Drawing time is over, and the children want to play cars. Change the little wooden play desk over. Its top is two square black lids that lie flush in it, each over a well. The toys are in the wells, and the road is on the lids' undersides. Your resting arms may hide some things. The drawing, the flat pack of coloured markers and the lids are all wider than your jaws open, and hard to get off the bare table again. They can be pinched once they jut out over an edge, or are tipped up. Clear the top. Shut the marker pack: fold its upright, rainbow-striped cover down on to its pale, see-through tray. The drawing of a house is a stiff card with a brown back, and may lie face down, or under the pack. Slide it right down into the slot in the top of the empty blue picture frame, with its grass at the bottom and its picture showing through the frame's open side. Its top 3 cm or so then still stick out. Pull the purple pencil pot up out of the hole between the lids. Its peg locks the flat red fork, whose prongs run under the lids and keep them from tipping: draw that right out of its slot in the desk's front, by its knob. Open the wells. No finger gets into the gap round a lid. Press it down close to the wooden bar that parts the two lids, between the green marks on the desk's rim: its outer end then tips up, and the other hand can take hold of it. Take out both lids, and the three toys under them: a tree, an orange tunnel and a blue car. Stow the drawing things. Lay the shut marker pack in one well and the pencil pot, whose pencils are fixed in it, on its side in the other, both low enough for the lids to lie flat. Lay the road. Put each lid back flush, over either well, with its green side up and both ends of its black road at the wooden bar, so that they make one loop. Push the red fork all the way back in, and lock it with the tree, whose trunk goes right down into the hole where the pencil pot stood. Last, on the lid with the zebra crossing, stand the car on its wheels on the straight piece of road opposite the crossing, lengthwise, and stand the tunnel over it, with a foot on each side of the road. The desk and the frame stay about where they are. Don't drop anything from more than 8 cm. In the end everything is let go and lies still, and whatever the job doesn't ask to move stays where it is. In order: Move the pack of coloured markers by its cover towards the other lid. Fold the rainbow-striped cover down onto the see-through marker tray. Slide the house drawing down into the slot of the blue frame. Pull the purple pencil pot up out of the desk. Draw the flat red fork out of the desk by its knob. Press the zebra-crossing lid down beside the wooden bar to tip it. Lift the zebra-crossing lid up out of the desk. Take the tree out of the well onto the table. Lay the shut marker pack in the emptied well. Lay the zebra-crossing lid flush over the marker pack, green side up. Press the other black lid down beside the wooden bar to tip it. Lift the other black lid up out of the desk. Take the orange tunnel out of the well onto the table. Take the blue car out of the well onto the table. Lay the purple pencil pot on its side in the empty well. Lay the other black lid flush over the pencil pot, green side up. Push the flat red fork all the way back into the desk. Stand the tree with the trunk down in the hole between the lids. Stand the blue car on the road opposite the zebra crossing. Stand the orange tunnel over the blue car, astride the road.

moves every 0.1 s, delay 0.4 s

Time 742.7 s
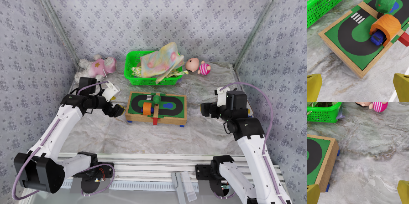C556 R561665355497563578599495509083 L451669359552574544568495427081

L463490497505471499500
L474494498504481500500
L482494500503488501500
L485494499503492502500
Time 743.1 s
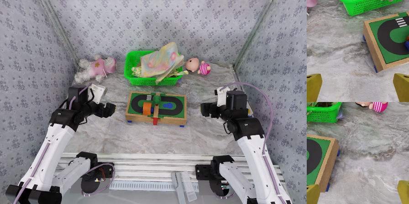C556 R561665355497563578599495509083 L437665356524571566595497468081

L487493499504494502500
L488493499504494502500
L491494499503495502500
L494495500502497502500
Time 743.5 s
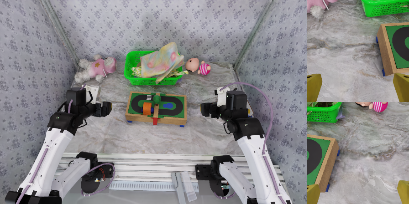C556 R561665355497563578599495509083 L432664356515570570598496483081

L497498500
L499498500
hold
hold
